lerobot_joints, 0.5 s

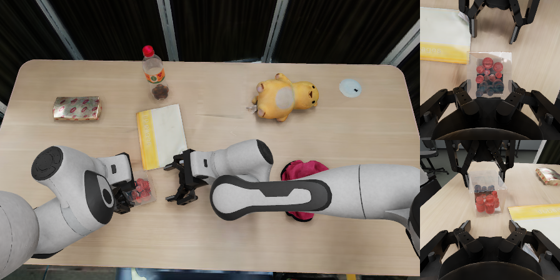R joints 128 -74 -122 -139 -32 168 -124, 397 83 29, -14 81 -58, 98 17 0, 85. L joints -12 0 0 -163 -43 165 55, 365 190 62, 7 -19 -98, -94 -33 -1, 80. Camera 189 -66 904, 38 3 -93, 5 -100 -1
{"right_j1.pos": 128.3, "right_j2.pos": -74.4, "right_j3.pos": -121.5, "right_j4.pos": -138.9, "right_j5.pos": -31.6, "right_j6.pos": 168.4, "right_j7.pos": -124.5, "right_grip.pos": 100, "left_j1.pos": -11.7, "left_j2.pos": 0.0, "left_j3.pos": -0.3, "left_j4.pos": -162.7, "left_j5.pos": -42.8, "left_j6.pos": 165.4, "left_j7.pos": 55.1, "left_grip.pos": 94}

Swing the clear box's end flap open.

{"right_j1.pos": 133.9, "right_j2.pos": -74.5, "right_j3.pos": -122.9, "right_j4.pos": -137.9, "right_j5.pos": -31.6, "right_j6.pos": 172.6, "right_j7.pos": -122.6, "right_grip.pos": 100, "left_j1.pos": -11.7, "left_j2.pos": 0.0, "left_j3.pos": -0.3, "left_j4.pos": -162.8, "left_j5.pos": -42.8, "left_j6.pos": 165.4, "left_j7.pos": 55.1, "left_grip.pos": 47}
